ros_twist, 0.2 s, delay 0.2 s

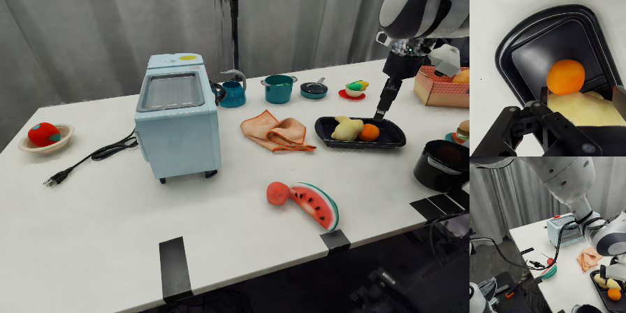R 528 -228 100, 4 1 -100, -53 85 -1, 70. Camera 150 376 442, 72 -29 -63, -40 -91 -4

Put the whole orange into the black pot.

twist: {linear: {x: 0.018, y: 0.002, z: -0.019}, angular: {x: 0.00, y: -0.03, z: 0.06}}
gripper: {position: 0.070}
